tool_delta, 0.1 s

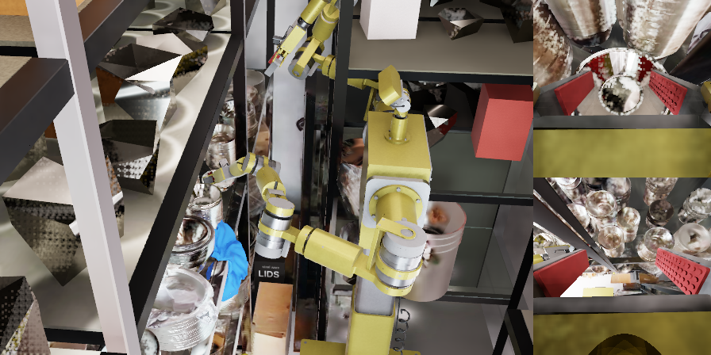R 7 865 1926, -55 83 7, 14 1 99, 83. L -170 1208 1757, -34 64 69, 89 -1 45, 74. Camera 1263, 0 56 83, 100 0 0

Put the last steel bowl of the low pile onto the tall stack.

R500500500 L501499498500500500509
